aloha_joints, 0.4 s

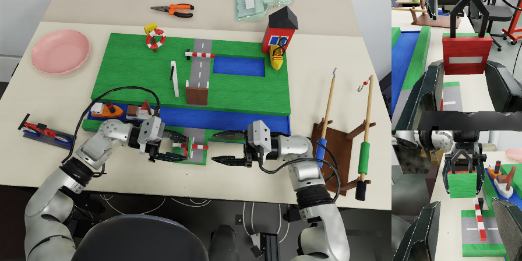R joints -39 -49 25 17 49 1 77, 282 -65 137, -3 100 -8, 100 3 0, 48. L joints -47 47 -39 10 -48 2 -63, 281 7 112, -7 -98 -19, -100 7 1, 38. Camera 79 -37 660, 42 4 -91, 9 -100 0
[-0.821, 0.826, -0.681, 0.179, -0.838, 0.038, -1.107, 0.41, -0.689, -0.848, 0.433, 0.294, 0.850, 0.012, 1.341, 0.52]

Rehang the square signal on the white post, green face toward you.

[-0.833, 0.811, -0.682, 0.226, -0.842, 0.020, -1.153, 0.00, -0.720, -0.862, 0.502, 0.305, 0.892, -0.019, 1.326, 0.54]
